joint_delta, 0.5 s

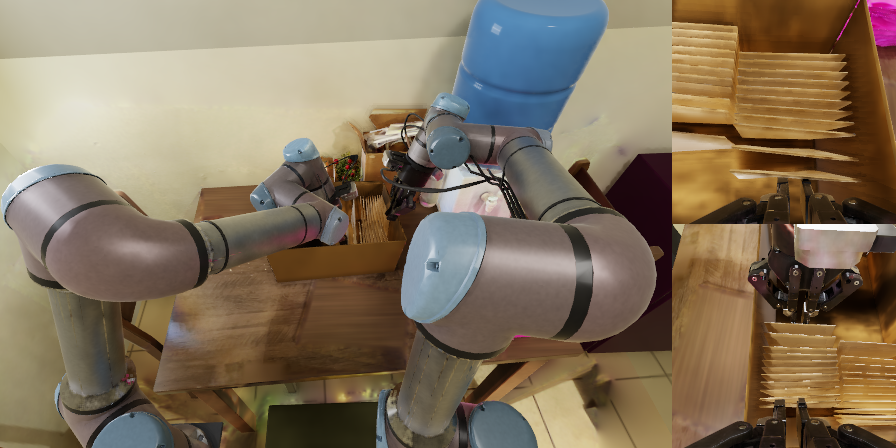R joints 79 -80 97 -94 -72 76, 517 -193 197, -17 34 -93, 99 6 -16, 11. L joints 50 -66 99 -129 -110 -136, 510 -63 102, -13 -31 -94, -99 -6 16, 12. Camera -92 -43 897, 64 0 -77, -3 -100 -2

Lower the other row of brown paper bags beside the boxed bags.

R494497496507498494500 L486514481500502485501
